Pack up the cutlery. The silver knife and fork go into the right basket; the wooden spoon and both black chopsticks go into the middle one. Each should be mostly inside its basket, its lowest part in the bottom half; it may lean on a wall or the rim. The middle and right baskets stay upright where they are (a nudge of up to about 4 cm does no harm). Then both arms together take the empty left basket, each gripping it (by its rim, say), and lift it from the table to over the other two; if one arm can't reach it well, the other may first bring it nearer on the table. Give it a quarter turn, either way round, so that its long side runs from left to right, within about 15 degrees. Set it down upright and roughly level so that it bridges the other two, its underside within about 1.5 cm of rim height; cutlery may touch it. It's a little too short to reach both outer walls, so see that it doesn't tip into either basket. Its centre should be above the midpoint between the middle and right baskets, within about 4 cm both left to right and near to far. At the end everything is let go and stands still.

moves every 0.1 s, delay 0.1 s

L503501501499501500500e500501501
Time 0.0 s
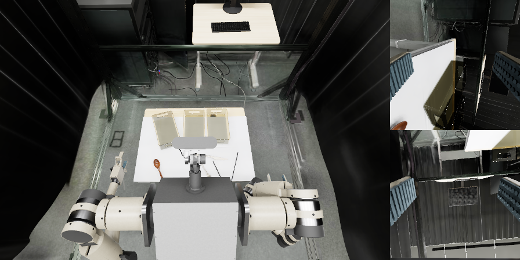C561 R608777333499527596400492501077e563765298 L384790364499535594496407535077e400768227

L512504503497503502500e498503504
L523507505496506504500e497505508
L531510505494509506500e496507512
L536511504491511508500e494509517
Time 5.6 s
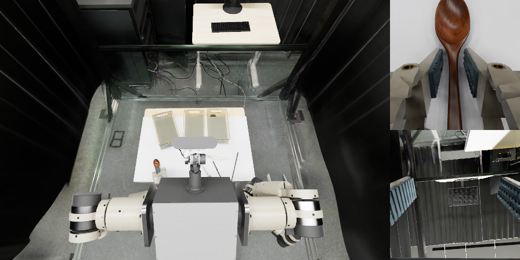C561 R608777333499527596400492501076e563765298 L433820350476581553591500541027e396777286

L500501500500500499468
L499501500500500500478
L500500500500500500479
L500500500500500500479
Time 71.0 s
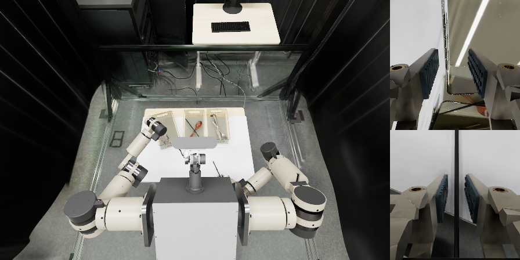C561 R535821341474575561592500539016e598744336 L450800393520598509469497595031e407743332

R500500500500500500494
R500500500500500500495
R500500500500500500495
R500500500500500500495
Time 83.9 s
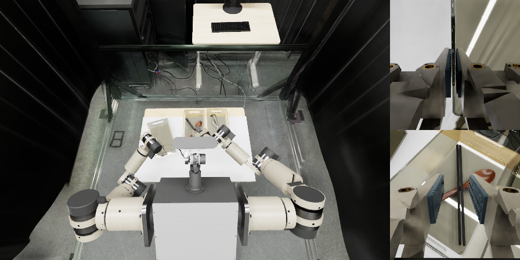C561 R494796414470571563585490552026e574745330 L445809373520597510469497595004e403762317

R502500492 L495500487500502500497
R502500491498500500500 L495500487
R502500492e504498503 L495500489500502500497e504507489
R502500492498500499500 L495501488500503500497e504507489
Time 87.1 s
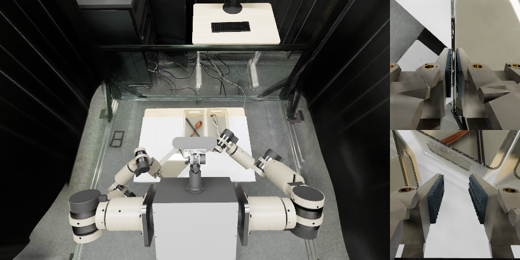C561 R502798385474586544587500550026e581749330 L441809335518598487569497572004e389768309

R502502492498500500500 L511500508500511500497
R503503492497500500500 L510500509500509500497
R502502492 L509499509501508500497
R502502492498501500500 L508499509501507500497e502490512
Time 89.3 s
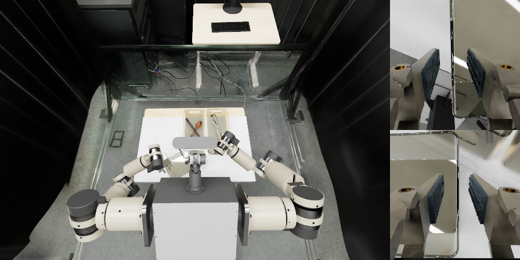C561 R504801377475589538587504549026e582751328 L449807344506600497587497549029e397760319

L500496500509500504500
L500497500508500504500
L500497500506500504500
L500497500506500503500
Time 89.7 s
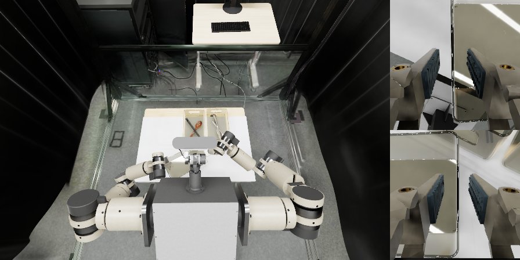C561 R504801377475589538587504549026e582751328 L449806344499600509587496549029e400761318

L500497500506500503500
L500498500505499503500
L501498500505499502500
L500498500505500502500e500496504
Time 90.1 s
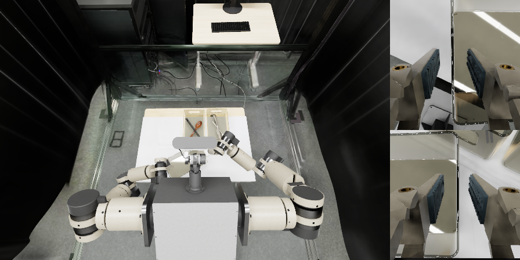C561 R504801377475589538587504549026e582751328 L449805345494598517587496550029e402761318

L500499500503500502500e498495506
L500498501503500502500
L500497500505500502500
L500497500505500502500
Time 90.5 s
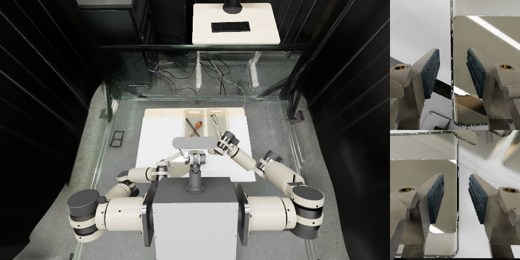C561 R504801377475589538587504549026e582751328 L449804345491597523587496549029e402760319

L500498500505500503500
L500498500505499503500
L500498500505499502500e502495505
L500498500504500502500e501494506
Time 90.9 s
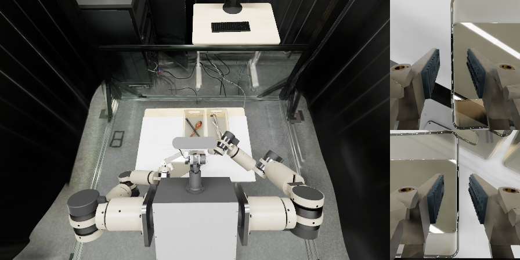C561 R504801377475589538587504549026e582751328 L449803345487594531587496550029e404759318

L500498501
hold
hold
hold
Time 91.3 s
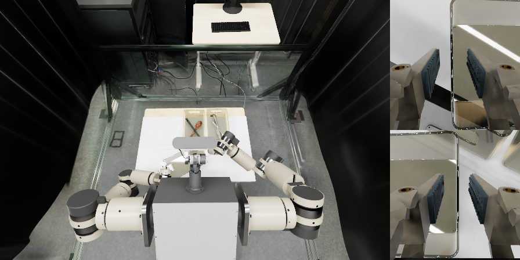C561 R504801377475589538587504549026e582751328 L449802345486593533587496549029e405758320

R500504499 L500503500505499503500
R500509499 L500507500511499506500
R501511500 L500508499512500506500
R501511500 L500508499511500506500
R501511499 L500508499511499507500
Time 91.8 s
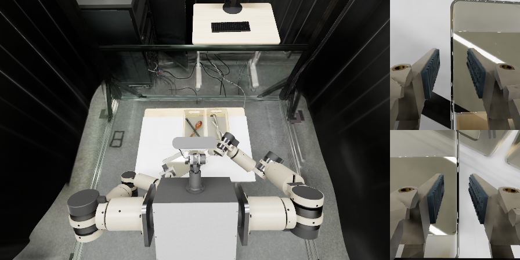C561 R504804377475589538587504549026e583753327 L449805345478586546587495550029e408759317

R501510499 L500507499511499507500
R500510499 L500507499511499506500e512500495
R500511499 L500507499511499506500e513500495
R501507500500500500474 L500504500507500504470
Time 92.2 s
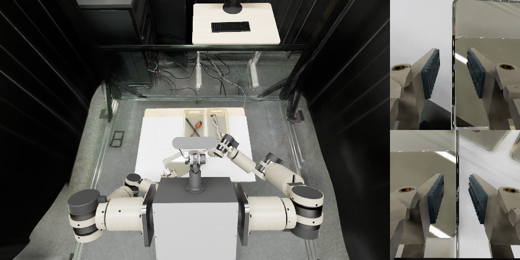C561 R504808377475589538587504549026e583754326 L449808345469574559586495551029e413760315

R501502500500500500473 L501501500502501501470
R500500500500499500484 L500500500500500500482
hold
hold
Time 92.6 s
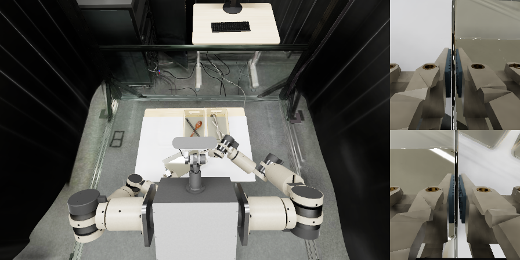C561 R505810377475589538587504549004e584755326 L449809345467571562586496550004e414760314

hold
R500497500 L500497500
R500494500 L500494500
R500490500 L500490500
R500487500 L500487500
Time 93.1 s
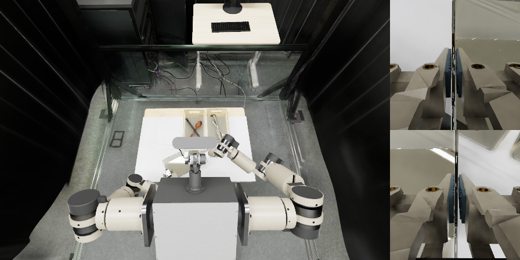C561 R505808377475589537587504549004e584754326 L449807345467571562586496550004e415760314

R500486500 L501486501
R500486500 L500487501
R499486500 L500487500
R499486500 L500486500
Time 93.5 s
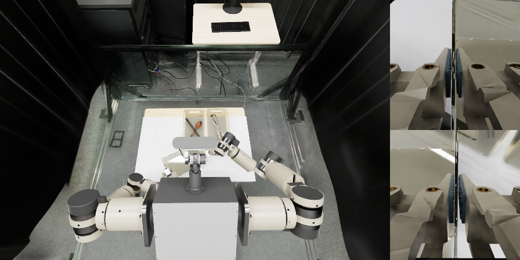C561 R505802376475589538587504549004e583752328 L449801345467571562586496550004e416759315

R500492501 L500492500
R500498501
hold
hold
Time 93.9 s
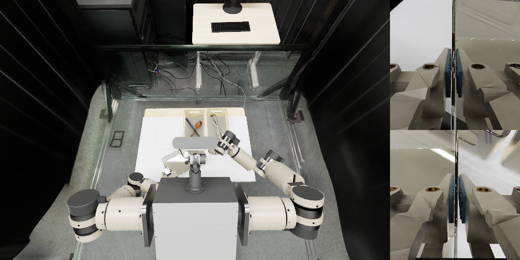C561 R505799377475589538587504549004e583751329 L449799345467571562586496550004e416758316

R505498499500503500497 L503498506500503500497
R509496499500506500497 L505496511500506500497
R510496499500507500497 L504495513500507500497
R510496499500507500497 L504496512500507500497
R510496499500506500497 L505496512500506500497
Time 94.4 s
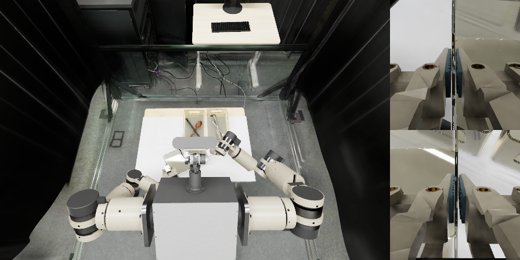C561 R509798376479589540591503542003e583751329 L450797349473571565590495543004e414756319

R510496498500506500497 L505496512500506500497
R509495498500507500497 L505495513500507500497
R509496499500507500497 L504495512500506501497e493489513
R508496499500506501497 L505495512500506501497
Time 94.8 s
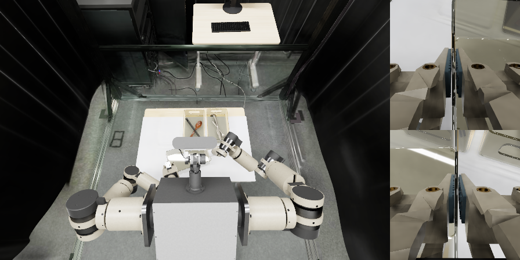C561 R513796376483589541594503533003e584751329 L453795354479572567594496534004e411753323

R508495498500506501497 L506495513501506500497
R509495498500507500497 L505495513500506500497
R508496499500506500497 L505496512500506500497
R507495499500506501497 L505495512500506500497
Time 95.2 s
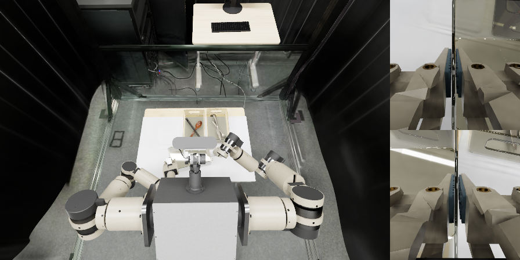C561 R517794375487589543597503524003e584752329 L455794360485571568597496525004e408749327

R507495499500506501497 L505495512500506500497
R507495499500506500497 L505495512500506500497
R507495499500506500497 L505495511500506500497
R506495500500505500497 L505495511501505500497
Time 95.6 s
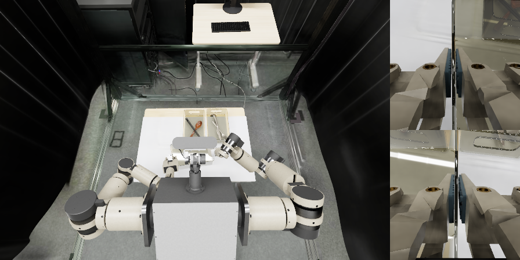C561 R521792375490589544599503515004e584751329 L457792365492572569599496516004e405745331

R505495501500505500497 L505495512500505500497
R505495502500505501497 L505495512500505500497
R506495501500505501497 L505495512500504500497e494499502
R506495503500504500497 L505495512500504500497e496500501
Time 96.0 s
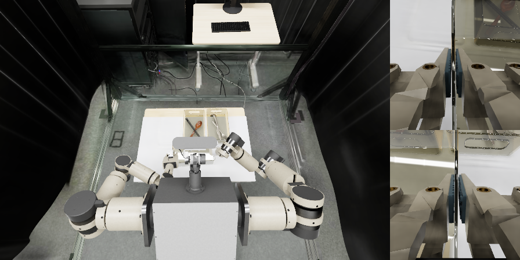C561 R523790375493589544600503508004e583751329 L459790370497571570600496509004e402742333

R504496506500503500497 L505496512
R504496507500503500497 L505496513500503500497
R505496506 L505496512500503500497
R505497508500502501497 L504497512
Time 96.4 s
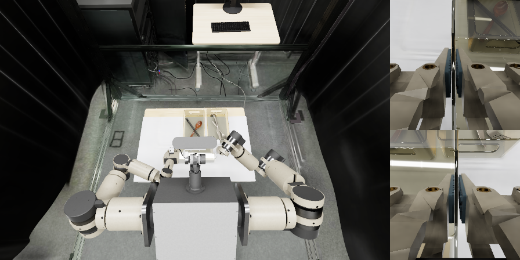C561 R526788377496590544600503503004e583750330 L462788375500572570600495504004e400741334

R504497510 L505497512
R504497511 L505497513500501500497
R505498511500501500497 L504498512
R505498511 L504498512
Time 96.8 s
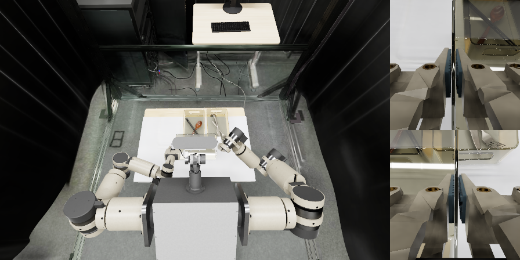C561 R528787381496590544600504502004e584748331 L464787380501572570600495503004e400739335

R504499512 L505498513
R504499513 L505499513
R505499512 L505499512500501500497
R505499512 L505499512
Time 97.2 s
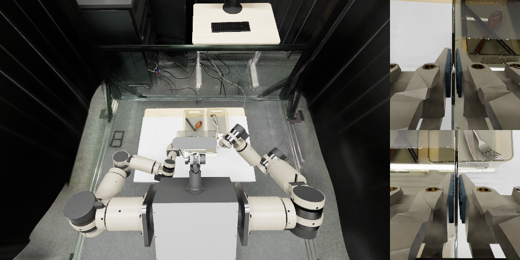C561 R529787387496590544600504501004e585747333 L465786386502572570600495503004e401737336

R504499512 L504499513
R504499513 L504499513
R505499512 L505499512
R505500512 L505499512
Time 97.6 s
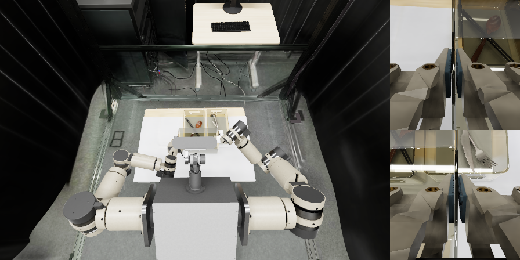C561 R531787392496590544600504501004e586746334 L467786391502572570600495502004e402735337

R504500513 L505500513
R505500513 L505500513
R505500512 L504499512
R504499512 L505499512
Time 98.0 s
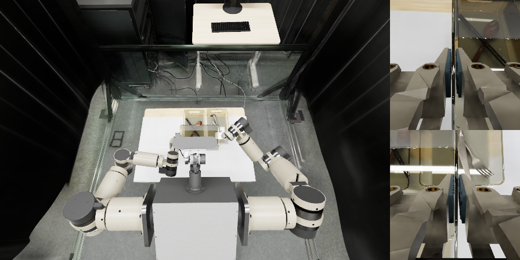C561 R533787398496589544600504501004e587744335 L469786397502572570600495502004e404733338

R504499512500501500497 L505500513
R505500512 L505500513
R505500512 L505500512
R504500512 L505500512
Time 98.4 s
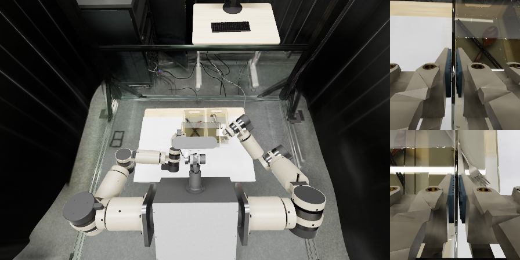C561 R535787403497590544600504500004e588742337 L471786402502572570600495502004e406731338

R504500512 L505500513
R505500512 L505500513
R505500512 L504500512
R504500512 L504500512
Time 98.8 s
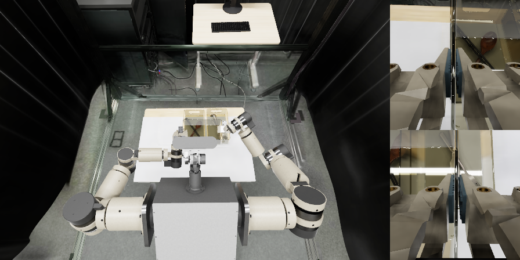C561 R537787408497589544600504500004e588741338 L473786408502572570600495502004e409730338

R504500512 L505500513
R505500512 L505500513501501500497
R505500512 L505500512
R504501512 L505500512
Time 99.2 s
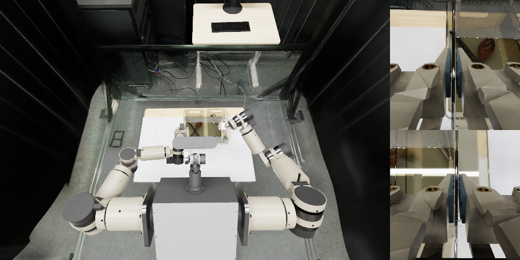C561 R539787414497589545600504500004e588739339 L475786413503571570600495501004e413728337

R504501512 L505500513
R504500512 L505500513
R504500512 L505500512
R504500512500501499497 L505500512
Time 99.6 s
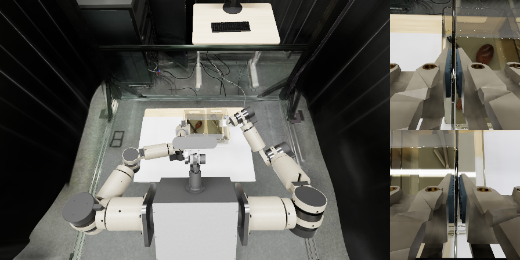C561 R541787419497589545600504500004e588736340 L477787419503571570600495501004e417727336

R505500512 L505500513
R504500512 L505500513
R504500511 L505500512e514493496
R504500511 L505500512e515493494
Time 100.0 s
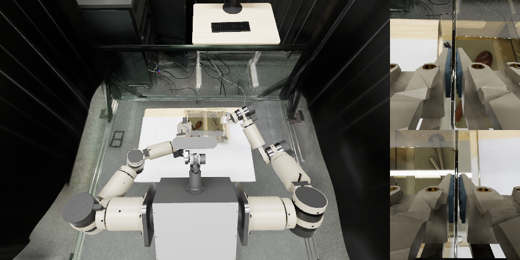C561 R543787424498590544600503499004e586733341 L479787424503571570600495501004e423726334

R504500512 L504498513500501500497
R502503506 L503502507
R500506501 L501506502
R500506500 L500506500
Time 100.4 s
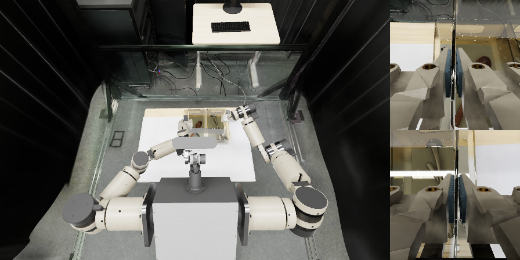C561 R545788428498589545600503499004e586731342 L481788428503571570600495500004e429725331

R500504500 L500503499
R500502500 L500502499
R500502500 L500502500
R500501500500500500527 L500501500500500500527
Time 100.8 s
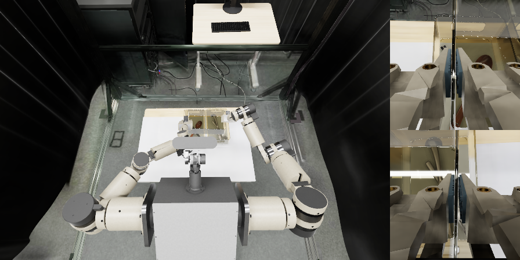C561 R544790428498589545600503499004e586731342 L481789428503571570600495500004e430725331

R500500500500500500527 L500500500500500500527e499495502
R500500500500500501521 L500500500500501501520e499495502
hold
hold
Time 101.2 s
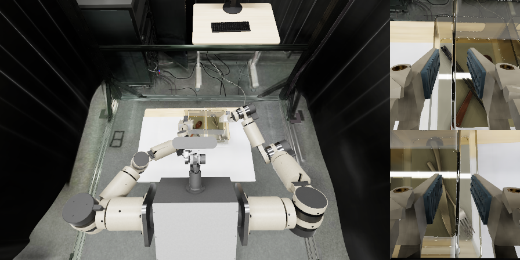C561 R544790428497589545600504499030e586732342 L481789428503571570600495500029e429725331

hold
hold
R500494500 L500494500
R500488500 L500488500
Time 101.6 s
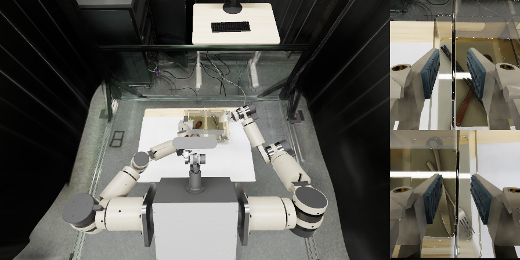C561 R544789428497590544600504499030e586731342 L481789428503571570600495500029e429724331

R499486500 L500486501
R499486500 L500486501
R500486499 L500487498
R500486497 L500487496
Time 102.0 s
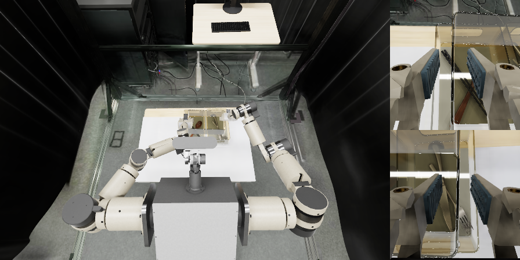C561 R544784427497590544600504499030e586729343 L481783428503571570600495500029e427721333

R500487496 L500487496e491484508
R500487496 L500487496e492484508
R501487495500500500540 L498486496501500500540
R501488494500500500540 L499488493500500500540
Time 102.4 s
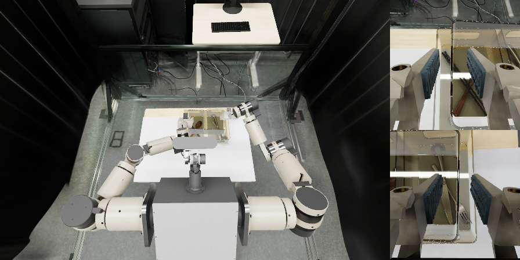C561 R544778425497590544600504499035e587728343 L481778426504571570600495500035e424715336

R500488493501500500534 L499488493500500500535
R500488493501500500516 L500489494500500500516
R500494497500500500505 L499494497500500500505
hold
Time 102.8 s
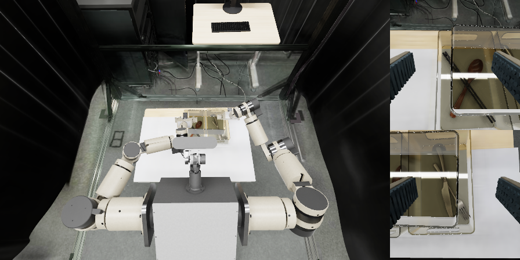C561 R545774423497589545600504499074e588728344 L481773423504571570600495500074e421712338

hold
hold
hold
hold
